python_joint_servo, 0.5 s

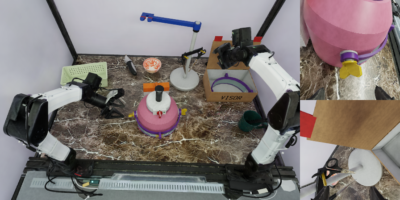R joints 16 105 100 -39 -3 67, 494 -274 241, 68 22 -70, -53 -52 -67, 54. L joints -16 88 52 -37 54 52, 241 184 119, -7 -82 -56, -96 -10 27, 65. Camera -198 36 863, 56 2 -83, 4 -100 0
right.servo_j([0.285, 1.826, 1.739, -0.684, -0.059, 1.163])
right.gripper.move(0.054)
left.servo_j([-0.281, 1.539, 0.899, -0.653, 0.937, 0.901])
left.gripper.move(0.065)

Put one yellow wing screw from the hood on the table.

right.servo_j([0.260, 1.609, 1.388, -0.466, -0.279, 0.683])
right.gripper.move(0.058)
left.gripper.move(0.066)
